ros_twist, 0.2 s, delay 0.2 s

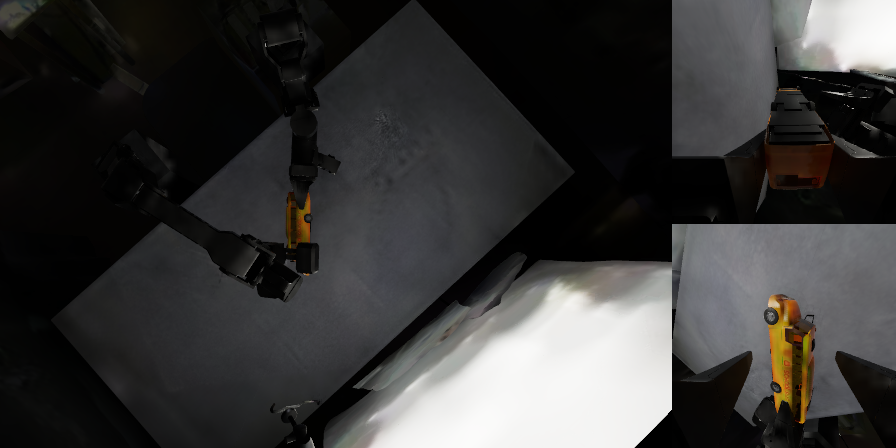R 424 -73 139, 15 34 -93, -66 -66 -35, 85. L 354 13 97, 73 -68 -10, 13 -2 99, 38. Camera 495 -3 1363, -4 4 -100, 65 76 0

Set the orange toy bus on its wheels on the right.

right_twist: {linear: {x: 0.008, y: 0.018, z: -0.049}, angular: {x: 0.00, y: 0.01, z: 0.01}}
right_gripper: {position: 0.086}
left_twist: {linear: {x: 0.001, y: 0.000, z: -0.003}, angular: {x: -1.46, y: 1.46, z: 0.20}}
left_gripper: {position: 0.000}
